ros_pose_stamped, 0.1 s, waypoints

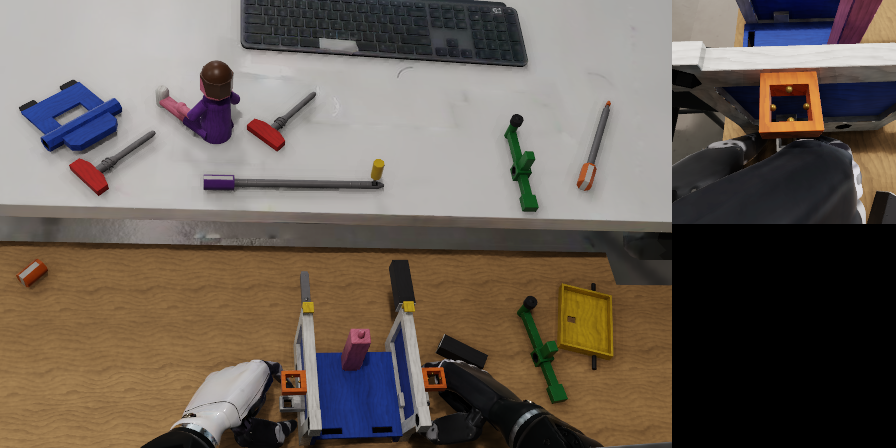R 332 -21 -109, -2 70 -71, 100 3 0, 30, tips -22 90 167, -23 140 175, -27 102 120, -46 104 116, -64 103 111. L 326 119 -107, 6 -72 -69, 100 7 1, 30, tips -6 90 165, -5 141 175, 7 99 121, 26 105 118, 44 109 116. Camera 8 192 713, 57 -13 -81, -2 -99 14
right_pose: {position: {x: 0.3322, y: -0.0213, z: -0.1090}, orientation: {x: -0.645, y: -0.665, z: -0.262, w: 0.272}}
right_gripper: {position: 0.0296}
right_thumb: {thumb_x: -0.0219, thumb_y: 0.0902, thumb_z: 0.1670}
right_index: {index_x: -0.0231, index_y: 0.1399, index_z: 0.1750}
right_middle: {middle_x: -0.0270, middle_y: 0.1019, middle_z: 0.1204}
right_ring: {ring_x: -0.0456, ring_y: 0.1041, ring_z: 0.1159}
right_little: {little_x: -0.0639, little_y: 0.1025, little_z: 0.1111}
left_pose: {position: {x: 0.3263, y: 0.1188, z: -0.1074}, orientation: {x: 0.627, y: 0.672, z: -0.264, w: 0.293}}
left_gripper: {position: 0.0301}
left_thumb: {thumb_x: -0.0057, thumb_y: 0.0901, thumb_z: 0.1646}
left_index: {index_x: -0.0048, index_y: 0.1407, index_z: 0.1754}
left_middle: {middle_x: 0.0066, middle_y: 0.0992, middle_z: 0.1215}
left_ring: {ring_x: 0.0257, ring_y: 0.1055, ring_z: 0.1181}
left_little: {little_x: 0.0443, little_y: 0.1086, little_z: 0.1157}

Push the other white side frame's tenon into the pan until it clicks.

right_pose: {position: {x: 0.3305, y: -0.0209, z: -0.1045}, orientation: {x: -0.636, y: -0.668, z: -0.267, w: 0.278}}
right_gripper: {position: 0.0357}
right_thumb: {thumb_x: -0.0219, thumb_y: 0.0910, thumb_z: 0.1668}
right_index: {index_x: -0.0231, index_y: 0.1389, index_z: 0.1748}
left_pose: {position: {x: 0.3259, y: 0.1261, z: -0.1050}, orientation: {x: 0.623, y: 0.678, z: -0.263, w: 0.289}}
left_gripper: {position: 0.0358}
left_thumb: {thumb_x: -0.0056, thumb_y: 0.0909, thumb_z: 0.1644}
left_index: {index_x: -0.0048, index_y: 0.1396, index_z: 0.1751}
